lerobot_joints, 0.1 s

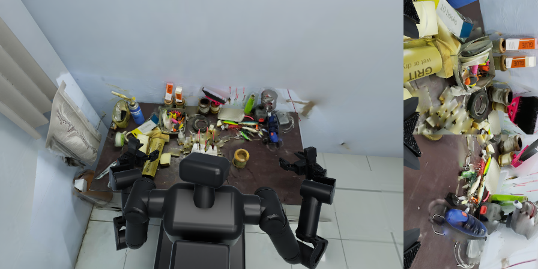R joints 25 -29 -46 -135 -16 58 55, 373 -431 147, 74 32 -59, 39 -92 -1, 82. L joints 19 12 27 -151 -11 69 -57, 378 315 133, 76 -30 -58, -36 -93 1, 82. Camera -181 2 1260, 50 3 -86, 7 -100 1
{"right_j1.pos": 25.3, "right_j2.pos": -28.8, "right_j3.pos": -46.4, "right_j4.pos": -134.5, "right_j5.pos": -15.8, "right_j6.pos": 58.0, "right_j7.pos": 54.7, "right_grip.pos": 100, "left_j1.pos": 18.6, "left_j2.pos": 11.7, "left_j3.pos": 27.1, "left_j4.pos": -151.0, "left_j5.pos": -10.7, "left_j6.pos": 69.0, "left_j7.pos": -56.9, "left_grip.pos": 100}

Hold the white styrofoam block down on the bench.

{"right_j1.pos": 23.6, "right_j2.pos": -31.2, "right_j3.pos": -44.5, "right_j4.pos": -140.0, "right_j5.pos": -16.4, "right_j6.pos": 64.9, "right_j7.pos": 53.1, "right_grip.pos": 100, "left_j1.pos": 19.0, "left_j2.pos": 13.6, "left_j3.pos": 26.3, "left_j4.pos": -147.6, "left_j5.pos": -8.8, "left_j6.pos": 64.0, "left_j7.pos": -59.5, "left_grip.pos": 100}
